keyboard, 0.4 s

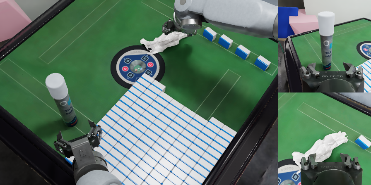R 137 922 789, -1 90 44, 100 4 -6, 71. L -181 849 391, -33 54 77, 92 1 39, 81. Camera 987, 0 86 51, 100 0 0

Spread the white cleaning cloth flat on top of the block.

R> a45 r1 s14 e15 j1 z15 L> a7 r5 w6 q1 z3
